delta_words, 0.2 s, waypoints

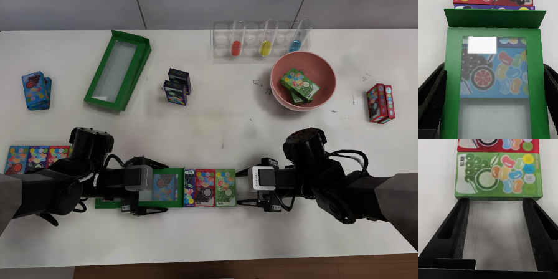R 71 608 82, -79 62 -1, -1 0 100, 52. L -103 609 83, 79 61 1, 1 0 -100, 86. Camera 622, 0 95 31, 100 0 0

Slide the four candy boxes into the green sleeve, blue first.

R left 9 tipaway 0 close 1 L right 0 tipaway 0 close 2
